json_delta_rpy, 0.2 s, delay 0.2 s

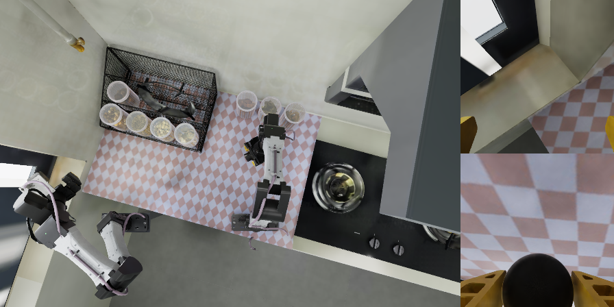R 281 -266 49, -16 33 -93, -90 -44 0, 47. L 157 441 203, 50 49 -71, 64 -76 -7, 94. Camera 149 -195 1113, 13 2 -99, -1 -100 -2

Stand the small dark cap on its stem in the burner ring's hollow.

{"right": {"position": {"x": -9.2, "y": -21.5, "z": 3.2}, "rotation": {"roll": -0.4, "pitch": -3.4, "yaw": 2.5}, "grip": 0.34}}
